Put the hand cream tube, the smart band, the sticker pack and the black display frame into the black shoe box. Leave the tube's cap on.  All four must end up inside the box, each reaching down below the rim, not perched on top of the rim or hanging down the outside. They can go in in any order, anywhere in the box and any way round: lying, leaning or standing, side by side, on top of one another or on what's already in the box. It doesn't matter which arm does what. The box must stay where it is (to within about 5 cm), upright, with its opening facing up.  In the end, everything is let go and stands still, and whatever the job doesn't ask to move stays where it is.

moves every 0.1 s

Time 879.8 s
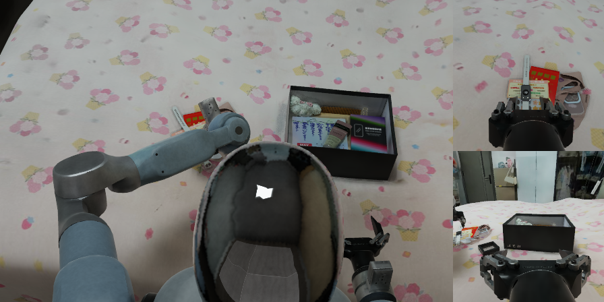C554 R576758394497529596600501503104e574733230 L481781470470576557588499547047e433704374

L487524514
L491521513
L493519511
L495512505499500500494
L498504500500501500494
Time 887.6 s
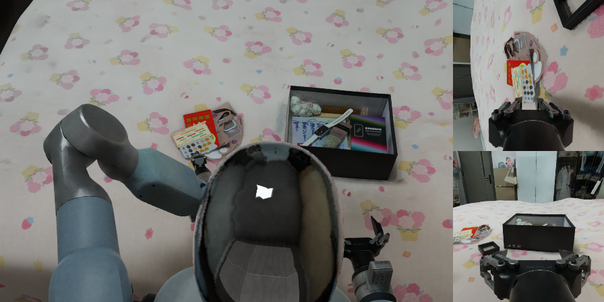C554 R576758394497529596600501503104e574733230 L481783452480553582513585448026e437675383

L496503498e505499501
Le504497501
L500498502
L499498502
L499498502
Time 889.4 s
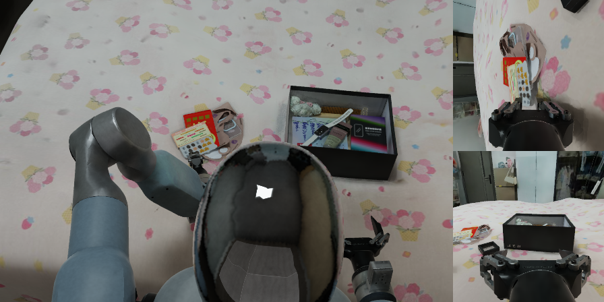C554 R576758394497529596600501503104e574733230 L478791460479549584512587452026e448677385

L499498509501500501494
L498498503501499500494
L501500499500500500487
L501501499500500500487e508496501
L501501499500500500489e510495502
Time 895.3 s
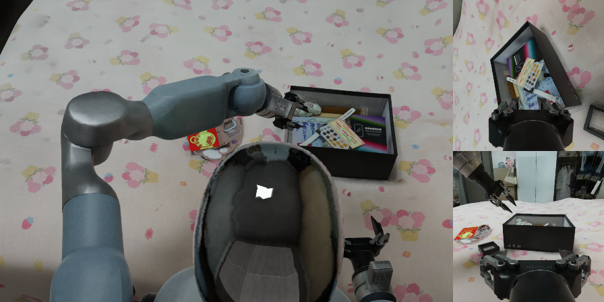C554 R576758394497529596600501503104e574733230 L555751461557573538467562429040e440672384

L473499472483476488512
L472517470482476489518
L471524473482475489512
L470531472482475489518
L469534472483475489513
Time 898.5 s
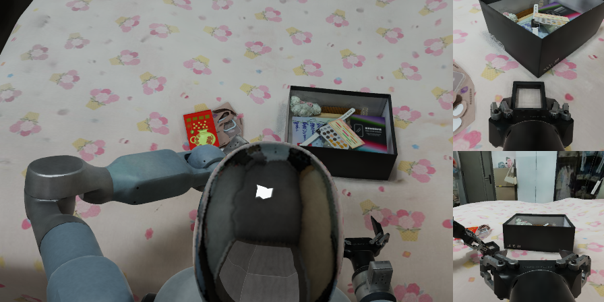C554 R576758394497529596600501503104e574733230 L530792444548576543566500425070e420698370

L500490500500500500487e499484506
L500479499500500500494e496479506
L500464502501501500494
L500457501500500500494
L501456502501500500504
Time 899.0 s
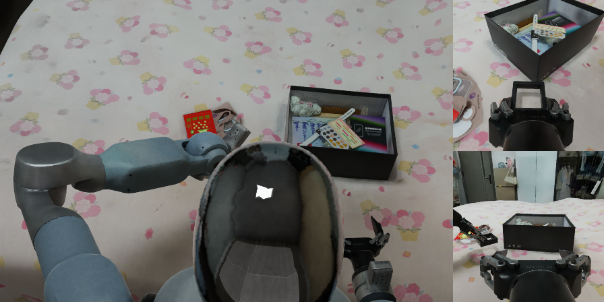C554 R576758394497529596600501503104e574733230 L529779443548577542566500425070e418691372

L503460501
L501478500e496482503
L500491501e499488503
hold
hold
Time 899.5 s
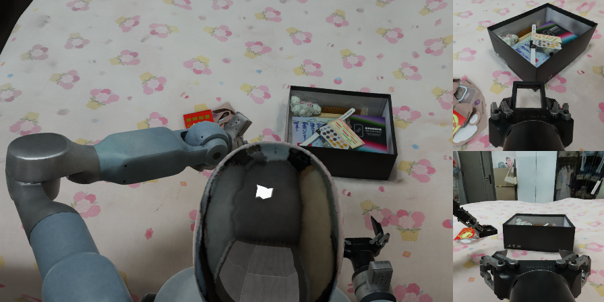C554 R576758394497529596600501503104e574733230 L530771443548577542566500425070e416685373

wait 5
L501486501
L502473502
L512461509501499499500
L520460513502498498500e514475512
L536473521502498498500e531479519
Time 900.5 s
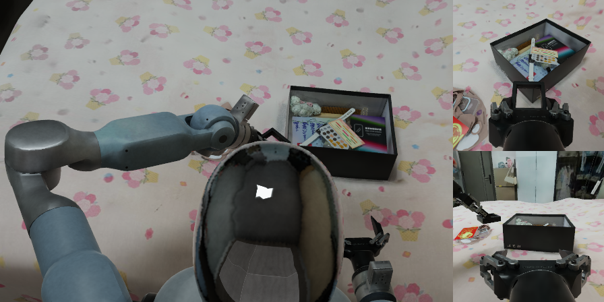C554 R576758394497529596600501503104e574733230 L536757446549576544568499426070e420679376

L542487531503497499500
L548502535503496498500
L550510538502495498500
L550518537501495499500e564509514
L549519538502495498500e567510509
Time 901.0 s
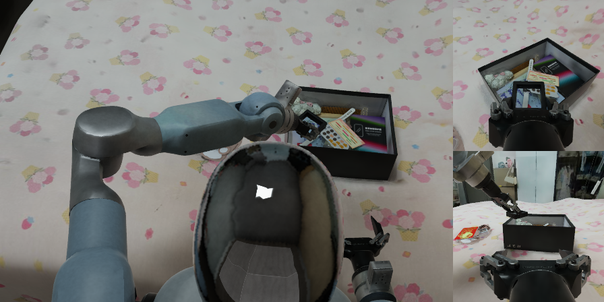C554 R576758394497529596600501503104e574733230 L562759463549572550572499430070e447681384

L539521534502496499500
L531524530501496500500
L518525521501497500500
L509525512
L500525507
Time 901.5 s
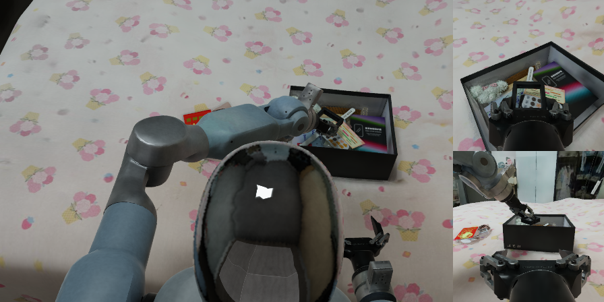C554 R576758394497529596600501503104e574733230 L575770473547570553574500433070e468687384

L500522502
L500513500500500500514
L500505500499500500513
L501500500500500500510
hold
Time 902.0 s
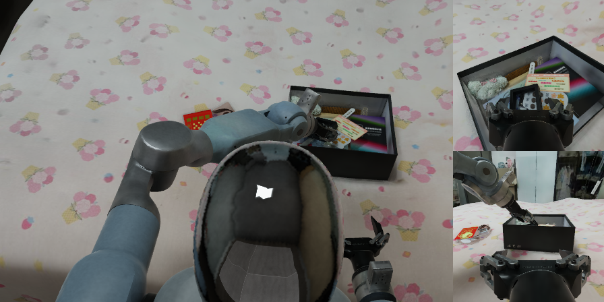C554 R576758394497529596600501503104e574733230 L574774473547571553575500433081e470690383

hold
hold
hold
L497488495
L493477490
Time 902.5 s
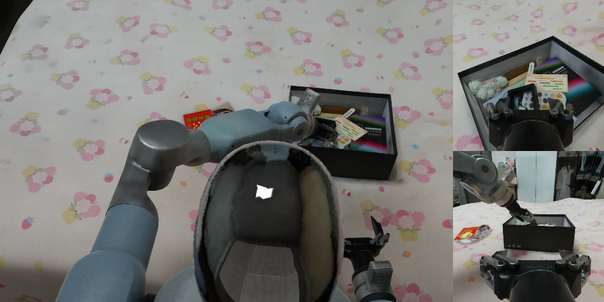C554 R576758394497529596600501503104e574733230 L573772472547571553575500434081e467688384

L489461485
L488452480
L490450479
L491454479
L493467484
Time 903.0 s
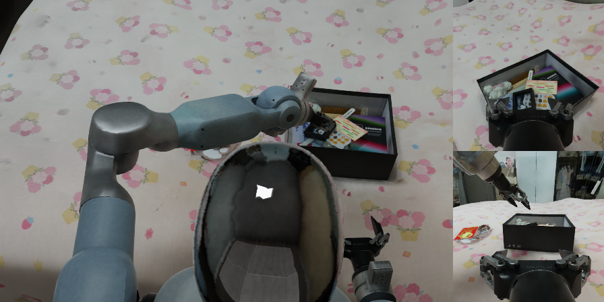C554 R576758394497529596600501503104e574733230 L567751464547571553575500434081e452678386

L495476489
L497489494
L499496498e498492501
Le501494501
hold
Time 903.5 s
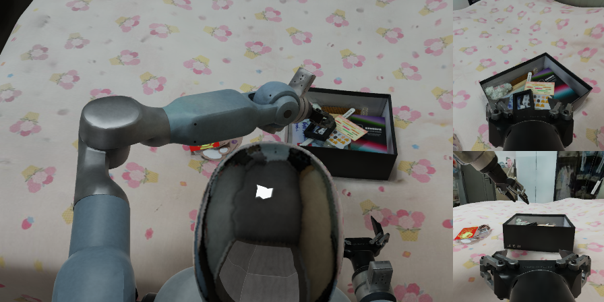C554 R576758394497529596600501503104e574733230 L565746462547570553575500434081e449675386

hold
hold
hold
hold
hold
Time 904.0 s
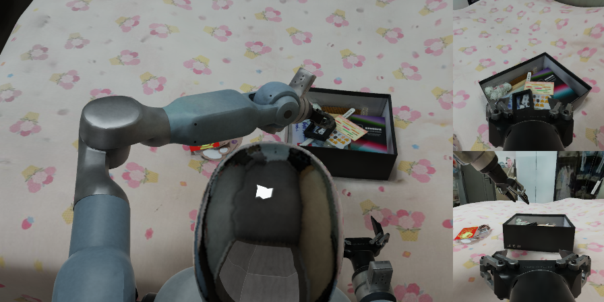C554 R576758394497529596600501503104e574733230 L566746462547571553575500433081e449675386

hold
hold
hold
hold
hold
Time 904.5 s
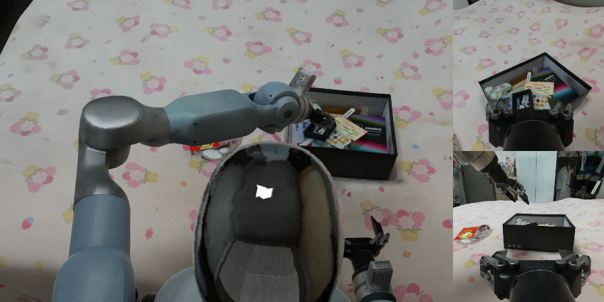C554 R576758394497529596600501503104e574733230 L566746462547571553575500433081e449674386

hold
hold
hold
hold
hold
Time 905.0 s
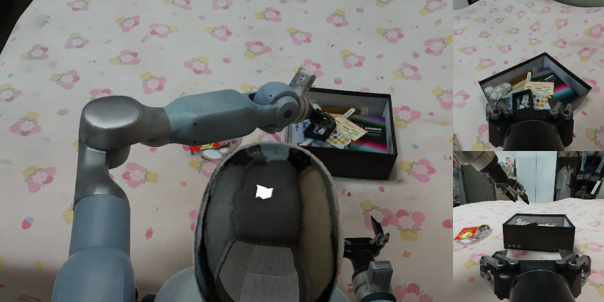C554 R576758394497529596600501503104e574733230 L566746462547571553575500433081e449674386

done
